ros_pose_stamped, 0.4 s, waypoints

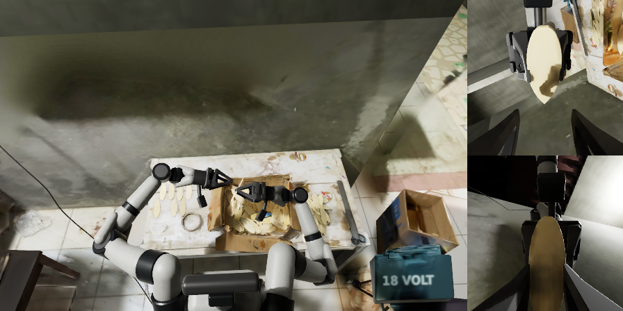R 367 -60 379, 3 97 23, -30 -21 93, 29. L 396 -21 401, -4 -95 -31, 33 29 -90, 47. Camera -128 -41 1332, 57 -1 -82, -4 -100 -2
right_pose: {position: {x: 0.3674, y: -0.0599, z: 0.3788}, orientation: {x: -0.083, y: 0.616, z: 0.772, w: 0.131}}
right_gripper: {position: 0.0287}
left_pose: {position: {x: 0.3964, y: -0.0208, z: 0.4006}, orientation: {x: 0.144, y: 0.798, z: -0.580, w: 0.082}}
left_gripper: {position: 0.0472}

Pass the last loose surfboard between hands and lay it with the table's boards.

right_pose: {position: {x: 0.3675, y: -0.0599, z: 0.3787}, orientation: {x: -0.082, y: 0.616, z: 0.773, w: 0.131}}
right_gripper: {position: 0.0250}
left_pose: {position: {x: 0.3934, y: -0.0649, z: 0.3902}, orientation: {x: 0.152, y: 0.789, z: -0.592, w: 0.064}}
left_gripper: {position: 0.0522}
